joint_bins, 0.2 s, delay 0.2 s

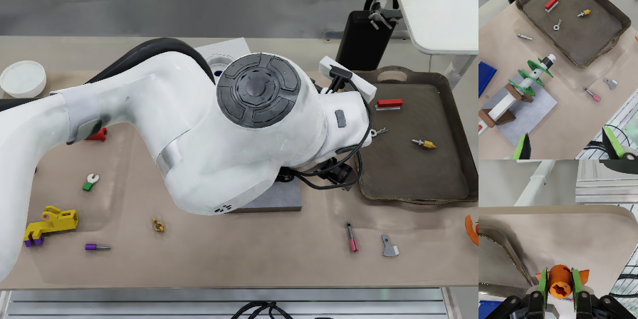R joints -13 -29 -32 -161 16 124 43, 288 -542 63, 16 48 -86, -99 7 -14, 30. L joints -27 -7 -34 -115 5 135 -25, 314 -137 291, 31 -32 -90, -62 -78 6, 85. Camera -13 -7 858, 51 -2 -86, -1 -100 2

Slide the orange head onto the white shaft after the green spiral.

129 129 128 129 129 126 128 0 128 128 128 128 128 128 128 255
